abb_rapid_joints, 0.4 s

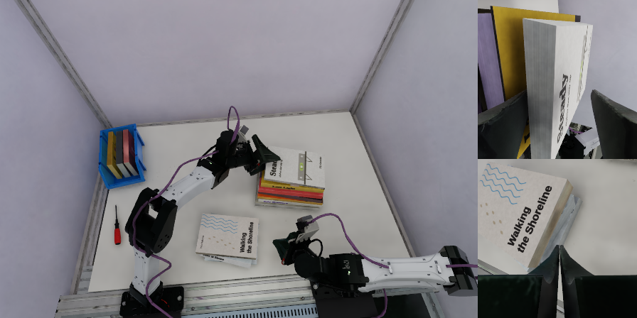R joints 82 34 15 -14 47 55, 130 -104 115, 80 48 -38, 29 -84 -46, 0. L joints -37 117 86 8 30 -64, 384 -120 195, 34 -88 -34, -10 -39 92, 60. Camera -101 14 976, 54 -2 -84, -7 -100 -2
T_ROB_R: MoveAbsJ [82.5,34.1,14.6,-13.8,46.7,55.5], vmax, fine, tool0;
T_ROB_R: g_MoveTo 0.0;
T_ROB_L: MoveAbsJ [-37.1,116.7,85.7,8.0,30.2,-64.3], vmax, fine, tool0;
T_ROB_L: g_MoveTo 59.5;

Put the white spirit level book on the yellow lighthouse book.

T_ROB_L: MoveAbsJ [-37.6,116.0,97.3,-18.0,24.1,-52.1], vmax, fine, tool0;
T_ROB_L: g_MoveTo 60.0;
